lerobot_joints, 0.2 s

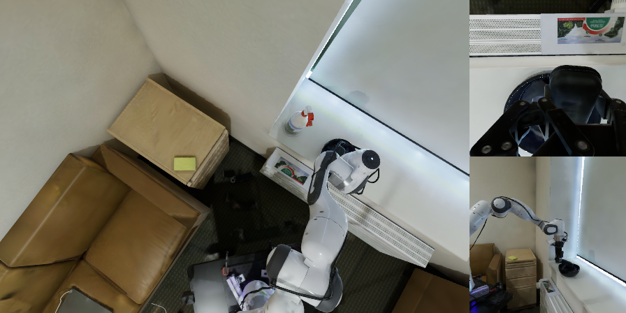R joints -23 39 -23 -89 19 126 -6, 538 -467 184, 3 1 -100, 73 68 3, 54. Camera 491 28 1373, 15 -4 -99, -19 -98 1
{"j1.pos": -22.8, "j2.pos": 39.4, "j3.pos": -23.0, "j4.pos": -88.5, "j5.pos": 18.9, "j6.pos": 126.2, "j7.pos": -6.2, "grip.pos": 61}

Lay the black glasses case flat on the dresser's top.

{"j1.pos": -20.9, "j2.pos": 35.6, "j3.pos": -24.7, "j4.pos": -91.0, "j5.pos": 16.2, "j6.pos": 123.9, "j7.pos": -4.7, "grip.pos": 16}
